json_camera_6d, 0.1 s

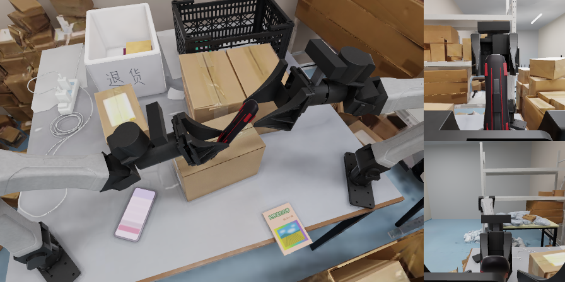R 89 -60 534, -95 13 -27, -27 -77 57, 62. L 23 -3 586, 94 -33 -5, 25 79 -56, 32. Camera 766, 0 -58 -81
{"right": {"position": [0.089, -0.060, 0.534], "rotation": [0.132, -0.619, -0.775, -0.271, -0.774, 0.572], "gripper": 0.062}, "left": {"position": [0.023, -0.003, 0.586], "rotation": [-0.221, -0.521, -0.824, 0.248, 0.788, -0.564], "gripper": 0.032}}

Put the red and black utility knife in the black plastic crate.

{"right": {"position": [0.083, -0.066, 0.525], "rotation": [0.159, -0.614, -0.773, -0.256, -0.782, 0.569], "gripper": 0.062}, "left": {"position": [0.023, -0.003, 0.586], "rotation": [-0.221, -0.519, -0.825, 0.250, 0.788, -0.563], "gripper": 0.015}}
